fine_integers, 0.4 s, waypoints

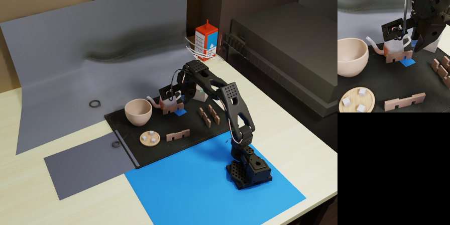R 292 79 57, 23 5 -97, -97 4 -23, 15. Camera -517 393 758, 71 -23 -66, -31 -95 0
29187,7907,5708,-20342,21129,-1760,1475

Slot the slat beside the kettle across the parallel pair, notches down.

29897,7889,5101,-22147,19644,-1826,1384
